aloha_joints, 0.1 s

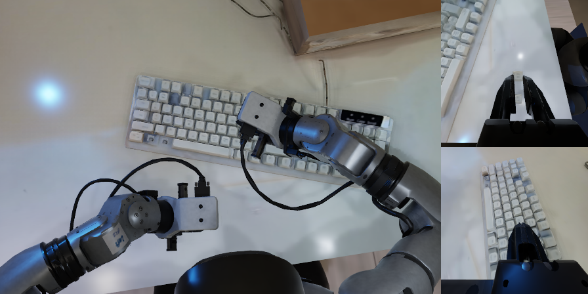R joints -40 -47 43 -9 43 38 17, 300 -46 33, 38 63 -68, 86 -51 1, 0. L joints -38 67 -56 -41 -28 39 -34, 148 34 33, -8 -65 -76, -99 10 2, 13. Camera 114 18 945, 16 -2 -99, -15 -99 0
[-0.655, 1.178, -0.979, -0.709, -0.497, 0.673, -0.595, 0.17, -0.697, -0.815, 0.743, -0.156, 0.750, 0.667, 0.289, 0.00]

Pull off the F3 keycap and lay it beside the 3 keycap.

[-0.638, 1.164, -0.998, -0.674, -0.464, 0.647, -0.594, 0.00, -0.682, -0.817, 0.755, -0.154, 0.750, 0.679, 0.285, 0.00]
